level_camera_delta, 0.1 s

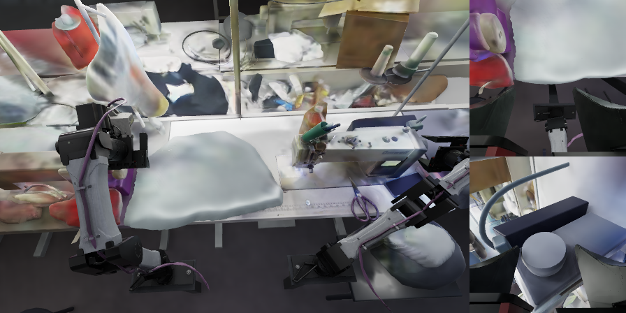R 708 769 517, 1 54 84, 1 84 -54, 86. L -331 619 369, -1 87 49, 100 -1 4, 87. Camera 932, -2 84 54, 100 3 0

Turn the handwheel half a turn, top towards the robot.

R499500506502500500497 L500500500
